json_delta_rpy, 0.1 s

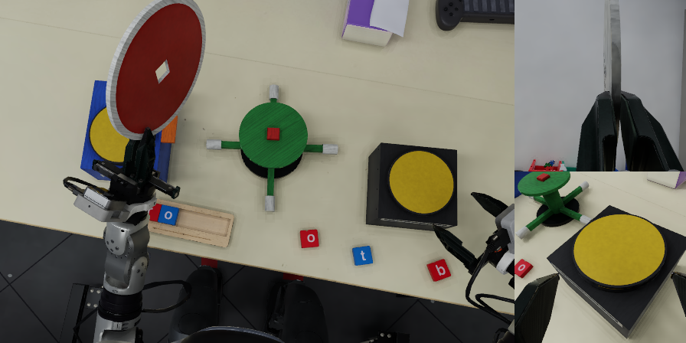R 287 -294 142, 60 66 -45, 70 -70 -11, 84. L 295 173 287, 72 -16 68, -35 -93 14, 6. Camera 134 -1 846, 24 4 -97, 16 -99 0

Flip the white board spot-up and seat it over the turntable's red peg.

{"left": {"position": {"x": 5.4, "y": 2.0, "z": -12.7}, "rotation": {"roll": -6.1, "pitch": 4.2, "yaw": -2.7}, "grip": 0.00}}
